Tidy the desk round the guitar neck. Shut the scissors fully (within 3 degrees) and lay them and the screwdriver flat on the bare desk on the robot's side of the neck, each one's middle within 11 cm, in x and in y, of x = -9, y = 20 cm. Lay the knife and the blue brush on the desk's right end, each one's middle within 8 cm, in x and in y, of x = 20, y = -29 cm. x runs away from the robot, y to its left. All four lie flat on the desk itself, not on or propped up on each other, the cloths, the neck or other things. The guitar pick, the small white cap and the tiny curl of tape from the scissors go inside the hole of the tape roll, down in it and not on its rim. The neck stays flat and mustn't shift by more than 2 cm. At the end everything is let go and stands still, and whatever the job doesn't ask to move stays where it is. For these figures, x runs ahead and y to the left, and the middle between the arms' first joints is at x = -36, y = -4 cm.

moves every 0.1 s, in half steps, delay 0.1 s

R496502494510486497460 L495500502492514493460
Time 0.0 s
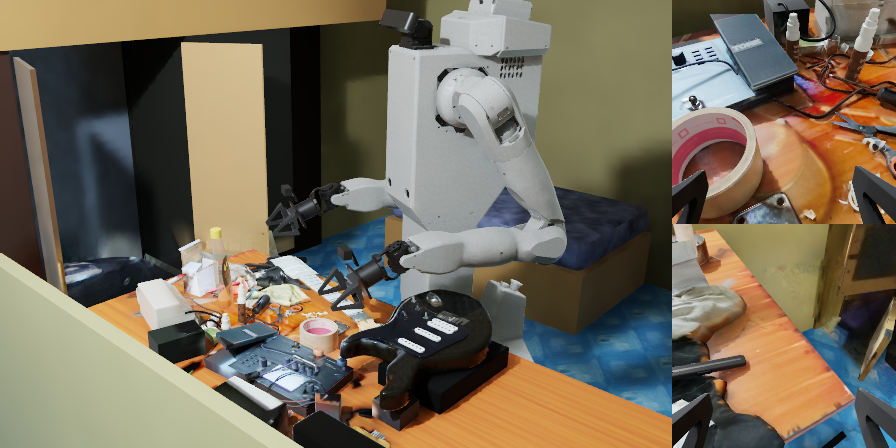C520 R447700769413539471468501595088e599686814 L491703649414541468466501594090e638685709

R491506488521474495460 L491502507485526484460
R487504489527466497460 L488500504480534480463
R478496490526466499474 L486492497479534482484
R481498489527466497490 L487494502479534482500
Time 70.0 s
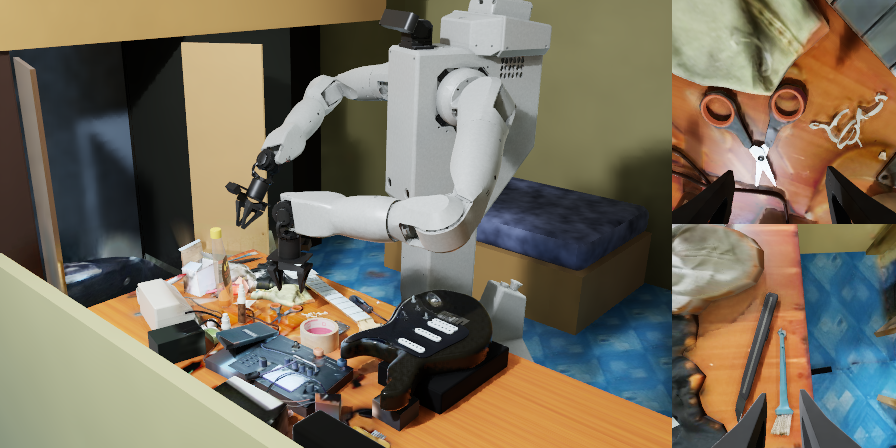C520 R425697765459584465432497573020e492619877 L468707673501600501595499468057e556642611

L486518521
L492530505e487498506
L496536499e490498503
L498522499
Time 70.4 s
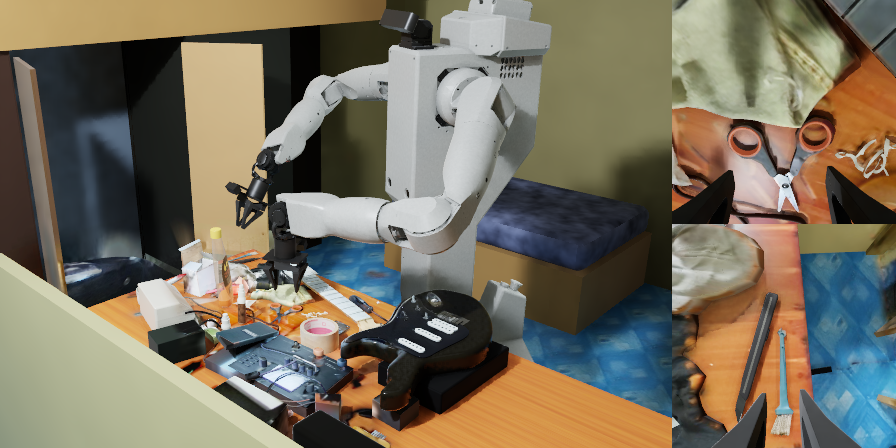C520 R425697765459584465432497573020e492619877 L465710679500600501594500467057e552644614

L492508497
L492510497
L496514499
L496514499
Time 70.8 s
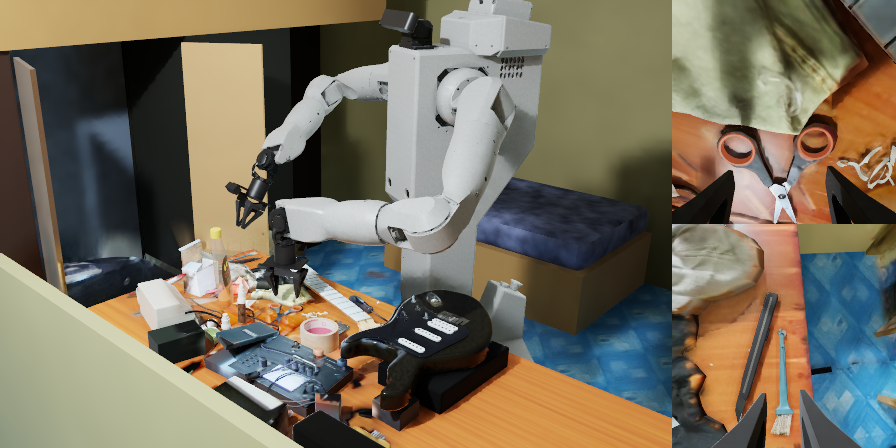C520 R425697765459584465432497573020e492619877 L465714678501600500595499468057e552644614

L498514499
L500518500
L503514499
L501510498e497494497
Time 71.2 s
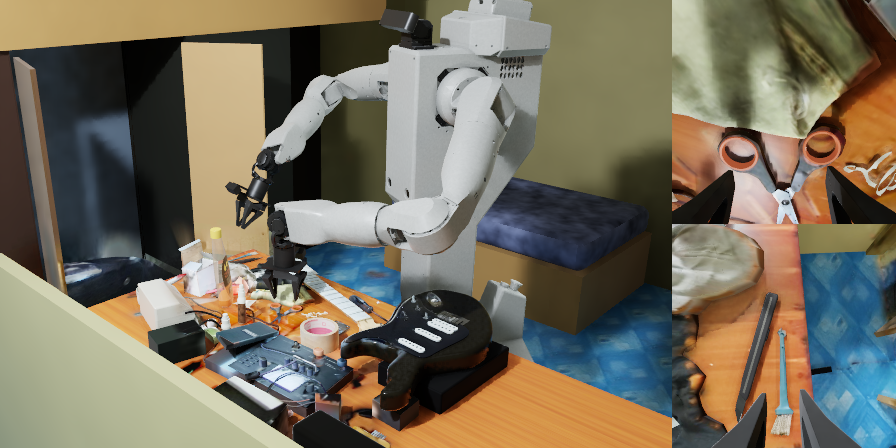C520 R425697765459584465432497573020e492619877 L465715678501600500595499469057e551645615

L501508498e495492496
L501506498
L491496495
L491494495
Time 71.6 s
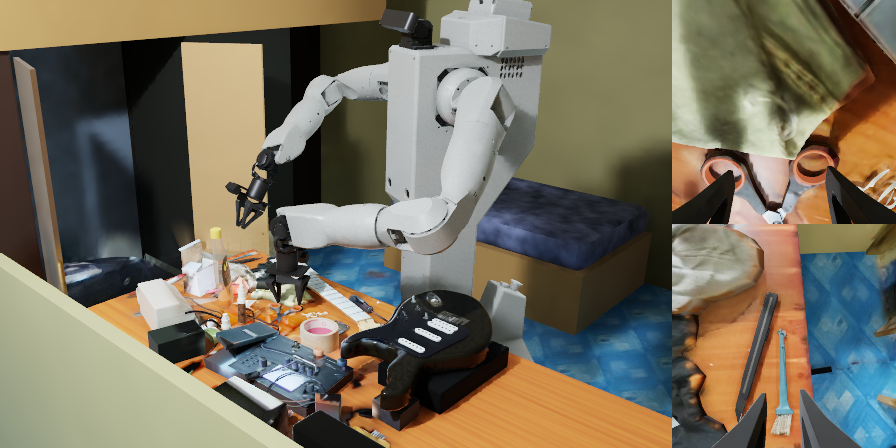C520 R425697765459584465432497573020e492619877 L467719678502600500595498468057e551645615

L495498496
L495498496
L497498497
L497498497
L497498497
L497498497
L497498497
L497498497
hold
L494512498500496500500
L492524499
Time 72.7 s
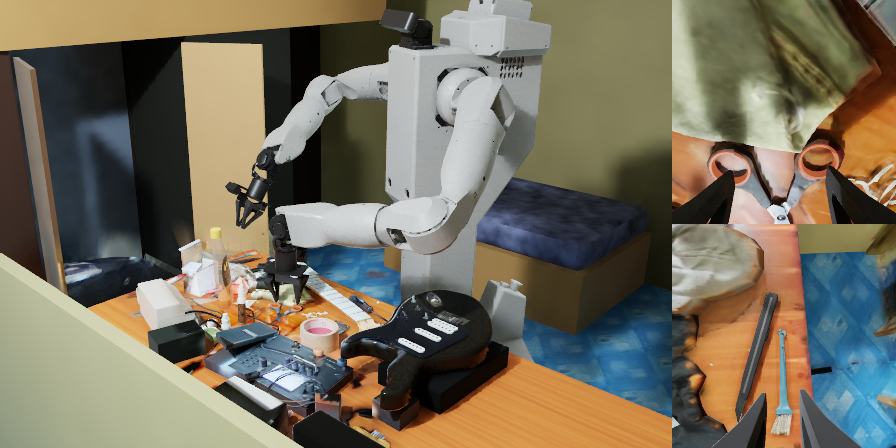C520 R425697765459584465432497573020e492619877 L466718678501600500595499468057e551645615

L496526501
L501520504
L504518506
L505518504
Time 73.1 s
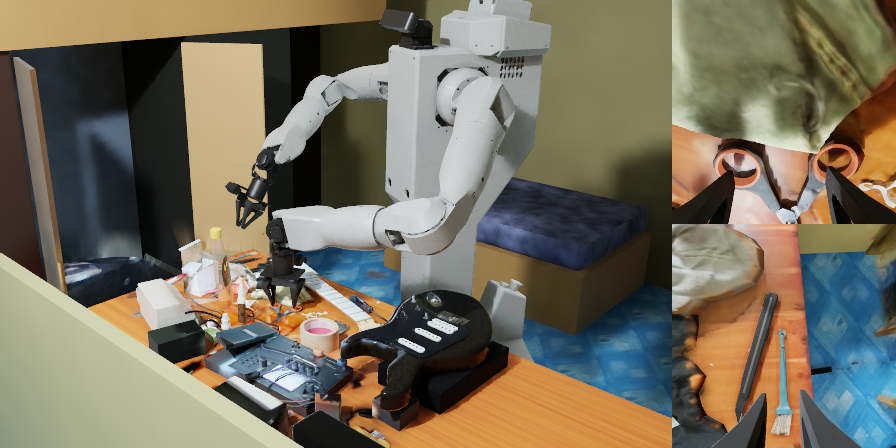C520 R425697765459584465432497573020e492619877 L463721677500600500595500470057e550646616

L510512495498486499494
L515508488498472499494
L518508485501468498490
L516506486503470499494
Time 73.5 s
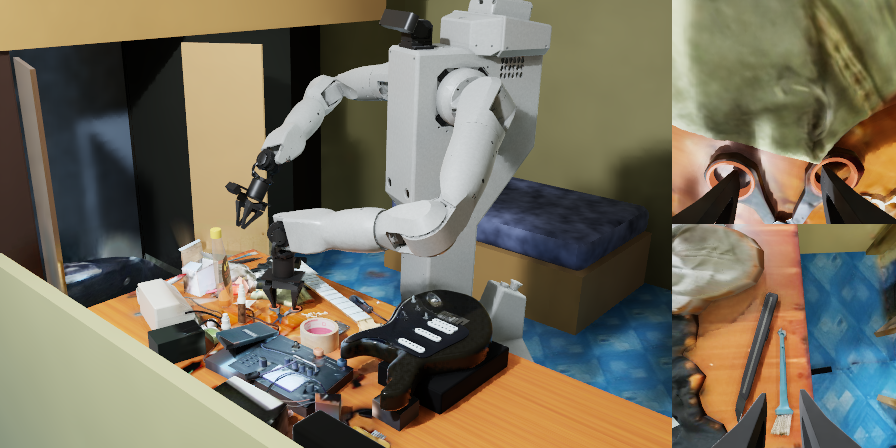C520 R425697765459584465432497573020e492619877 L464722677500600499598500479050e551647616

L516506485500474500489
L517506487498478499493
L515504495501488498488
L509504499501496498491
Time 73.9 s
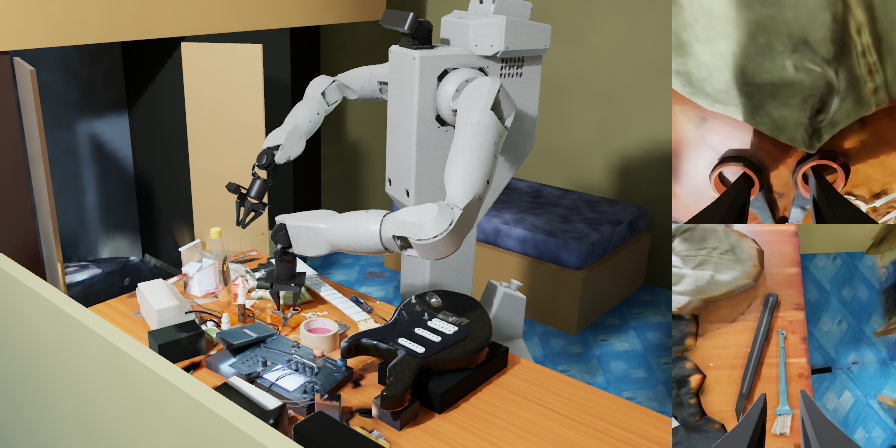C520 R425697765459584465432497573020e492619877 L466722674500600500600500498034e554648615

L506504500501500498494
L506504502
L506504502
L506504502
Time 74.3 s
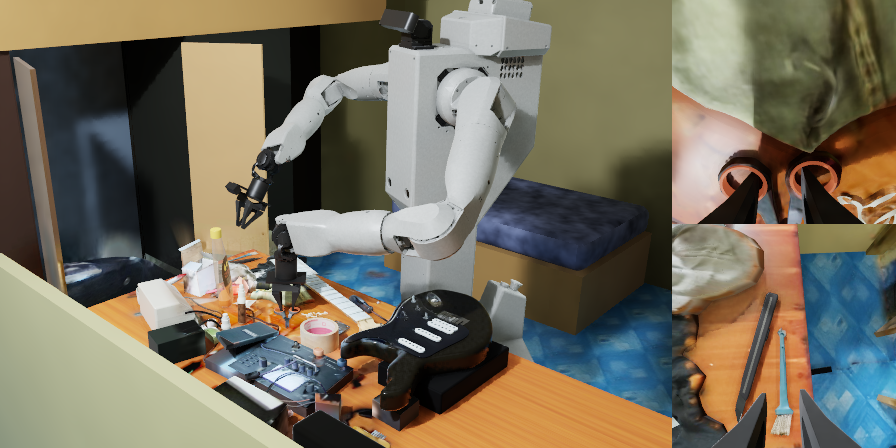C520 R425697765459584465432497573020e492619877 L466722674500600500600500499026e555648615

L506504502500500500494
L506504502500500500494
L506504500501500498488
L504502499501500498489
L504502499500500500491
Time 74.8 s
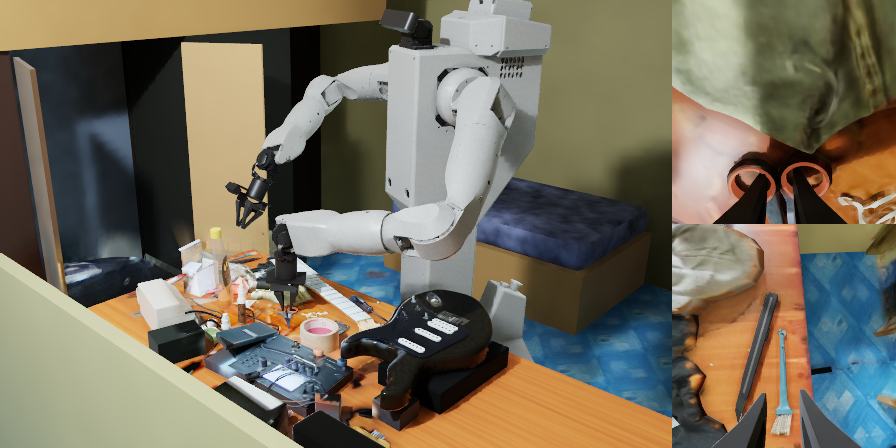C520 R425697765459584465432497573020e492619877 L466722674500600500600500499016e555648615

L504502501500500500495
L504504499499500497495
L504504499501500498495
L504476501500500500504
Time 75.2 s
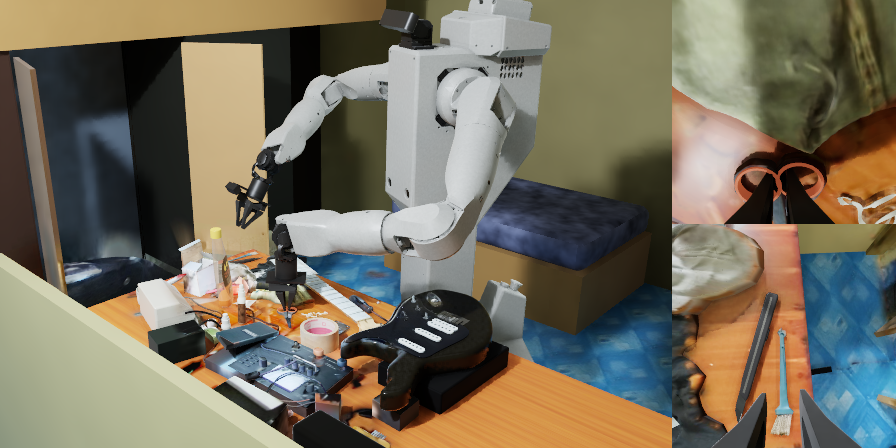C520 R425697765459584465432497573020e492619877 L466722674500600501600500499008e555648615

L504450501
L503414499
L493388495
L489418494
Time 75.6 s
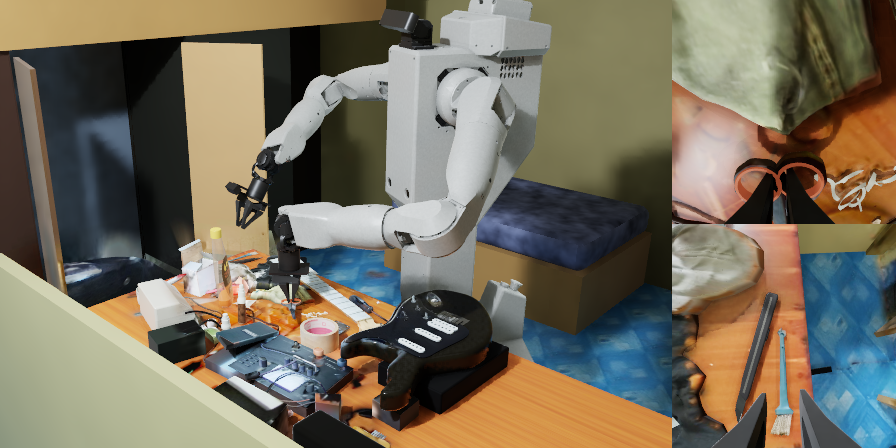C520 R425697765459584465432497573020e492619877 L468714675502600501600498499008e555645613

L491466495
hold
L510512502
L502504501
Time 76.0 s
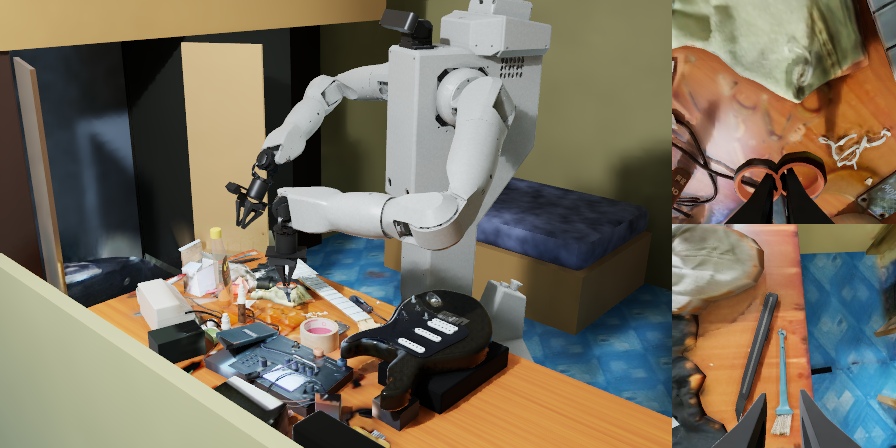C520 R425697765459584465432497573020e492619877 L467705674500600500600500499008e554641611

L496496499
L496494499
L498496499
hold
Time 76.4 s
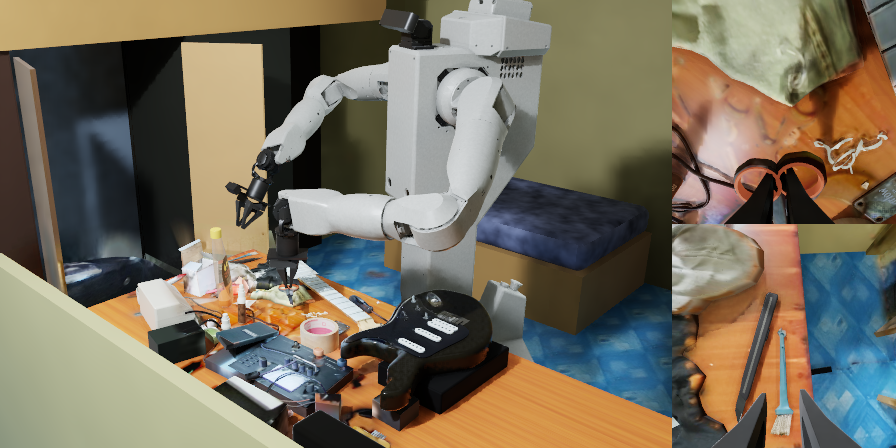C520 R425697765459584465432497573020e492619877 L467706674500600501600500499008e555641611

hold
L526500499500498500500
L552500497500494500500
L574502495500492500500
L583508494501492498500
L583510494501492498500
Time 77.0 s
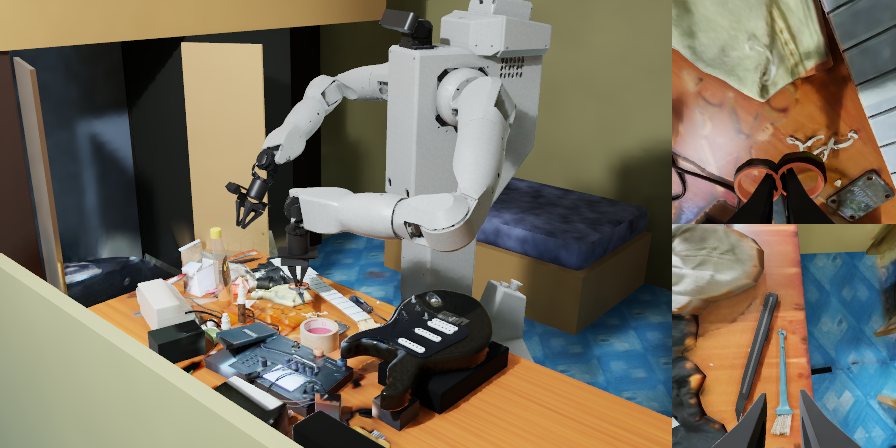C520 R425697765459584465432497573020e492619877 L476705674500600501600500504008e561641608

L582508496500492500500
L582506496500492500500
L583504494501492498500
L581504493499490497500
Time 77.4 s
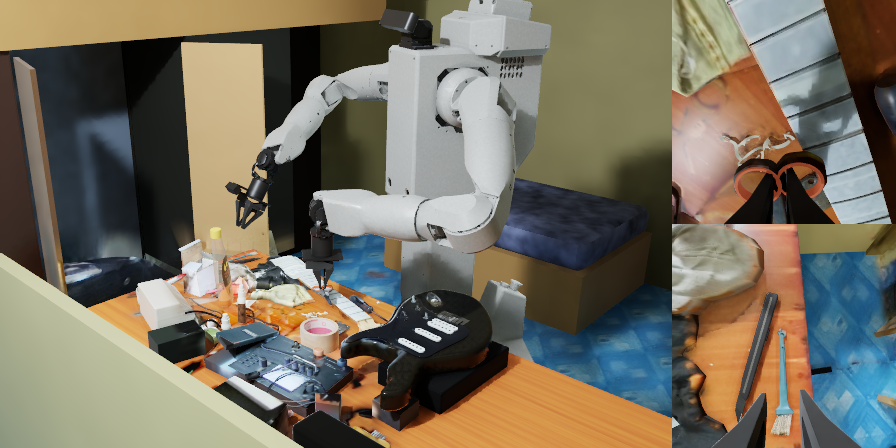C520 R425697765459584465432497573020e492619877 L491707673500600501600500509008e573639604

L581506493498490499500e574500490
L580506495500492500500e577502492
L588510498500492500500
L596512498501492496500
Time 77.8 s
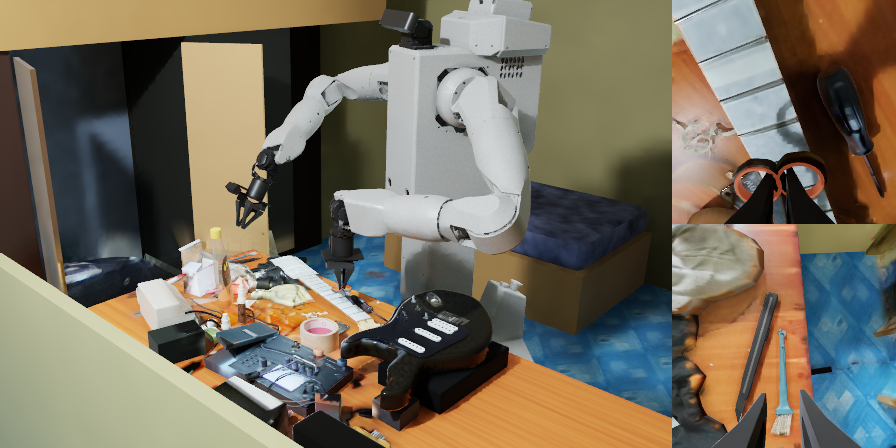C520 R425697765459584465432497573020e492619877 L504706672499600500599501516008e585638601

L591510496501492496500
L582504496501492498500
L583504494498490499500e607524521
L591508496498490499500e622534533
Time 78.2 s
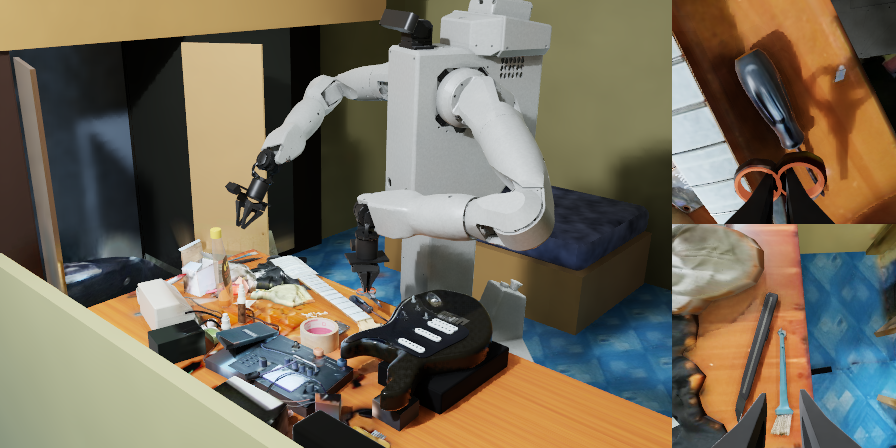C520 R425697765459584465432497573020e492619877 L518707671499600501598500521008e598636600

L586512503501492498500e609534533
L592530505501492496500e609530533
L589542502499492496500e605526533
L585552501499492496500e599524533
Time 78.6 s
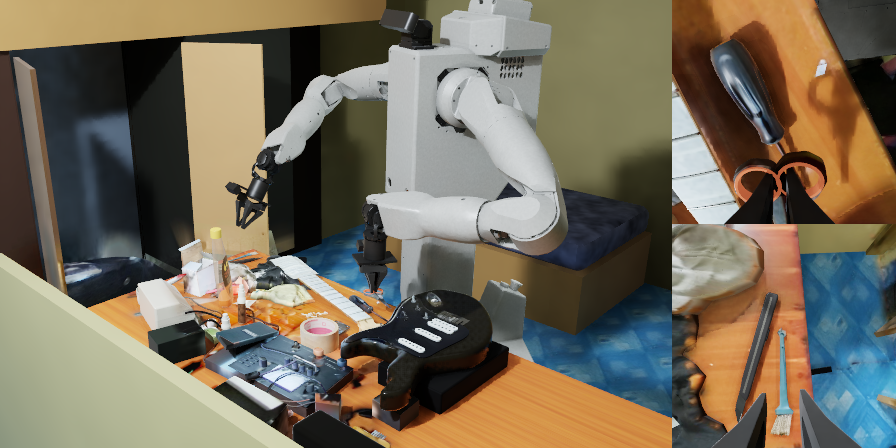C520 R425697765459584465432497573020e492619877 L522708671499600501597501523008e605639602

L576550502499494496500e587522531
L561552501e574524531
L548550502e561526531
L537546503e549528530
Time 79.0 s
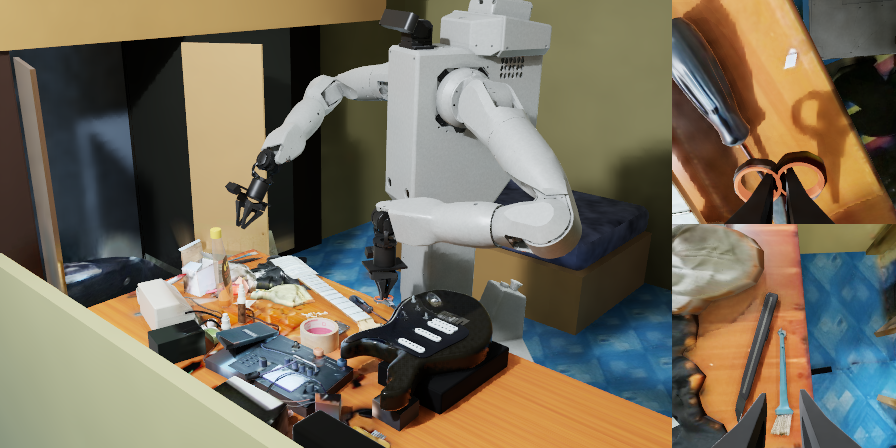C520 R425697765459584465432497573020e492619877 L530713670500600500596500527008e614642605

L525540507e535528527
L516528508
L508518507
L499512502
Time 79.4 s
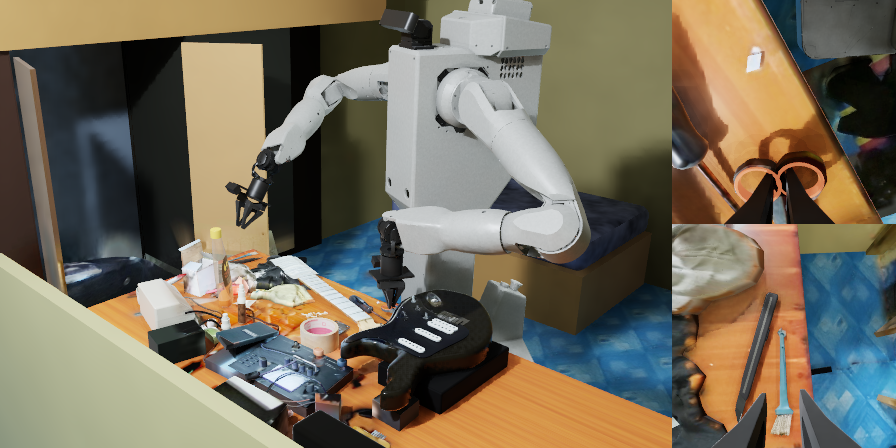C520 R425697765458584465432497573020e492619877 L534719671501600500596499527008e620646609

L497514501e517520519
L497514501e519526524
L505514508503500499514
L514510514503500497510
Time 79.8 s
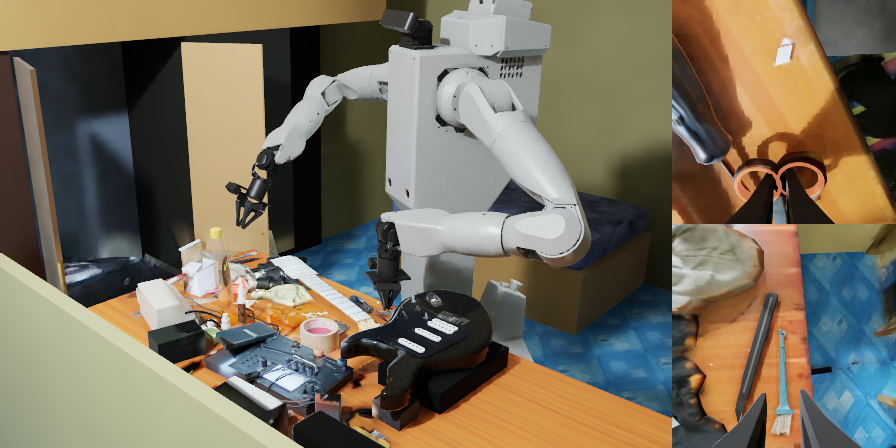C520 R425697765459584465432497573020e492619877 L532720670499600499596502527009e621648612

L505504504501500498507
hold
hold
hold
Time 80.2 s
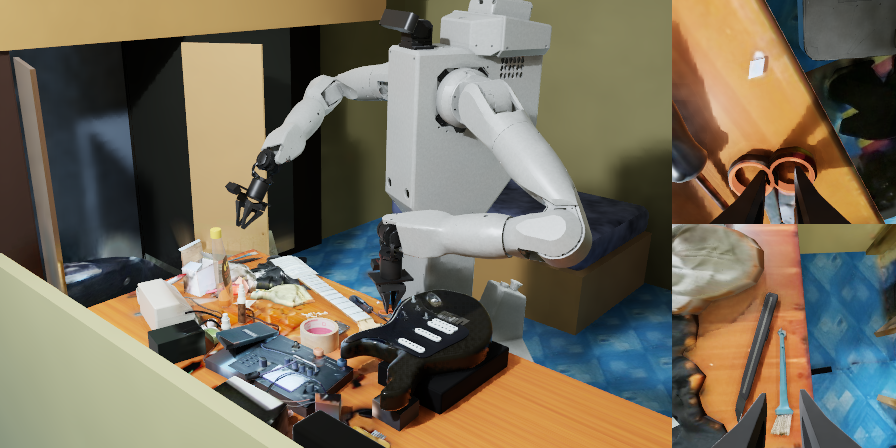C520 R425697765459584465432497573020e492619877 L534721671501600500596499527018e622649612

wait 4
L500490500
L500482500
L500458500
L498436499e508488495
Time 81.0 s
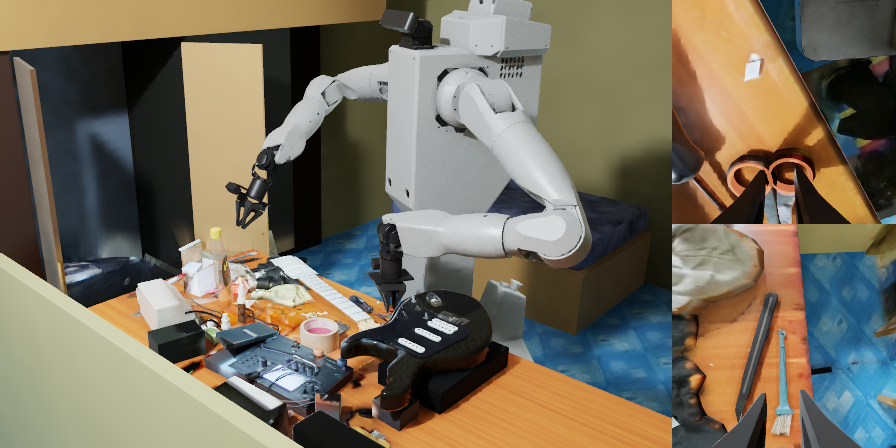C520 R425697765459584465432497573020e492619877 L534720672502600501596498527018e622649612

L496414488e509476486
L497408486
L516412491
L509406480
